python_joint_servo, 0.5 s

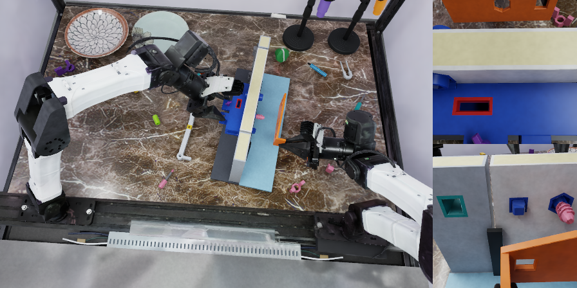R joints 18 62 15 13 -62 -31, 188 -198 136, 15 95 -26, 99 -16 -1, 5. L joints -48 116 98 -40 32 40, 267 -32 165, -10 -70 -71, -99 14 0, 59. Camera -156 -26 926, 39 1 -92, 6 -100 2
right.servo_j([0.313, 1.077, 0.257, 0.234, -1.080, -0.533])
right.gripper.move(0.005)
left.servo_j([-0.843, 2.023, 1.716, -0.698, 0.557, 0.699])
left.gripper.move(0.059)

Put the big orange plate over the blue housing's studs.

right.servo_j([0.387, 1.121, 0.252, 0.371, -1.001, -0.450])
right.gripper.move(0.000)
left.servo_j([-0.843, 2.027, 1.723, -0.706, 0.556, 0.702])
left.gripper.move(0.047)
